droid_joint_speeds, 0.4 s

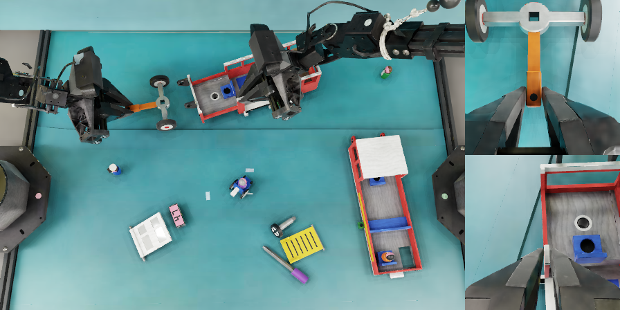R joints -35 21 22 76 38 -113, 187 -4 83, -19 73 -65, 96 28 3, 4. L joints 59 -1 66 75 -34 -34, 182 225 47, 14 -71 -69, -98 -19 0, 11. Camera -149 8 809, 29 1 -96, 0 -100 -1

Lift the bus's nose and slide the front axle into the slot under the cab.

[0.00, 0.00, 0.00, 0.01, 0.00, 0.00, 1.00, -0.28, 0.01, -0.02, -0.39, 0.22, 0.08, 1.00]
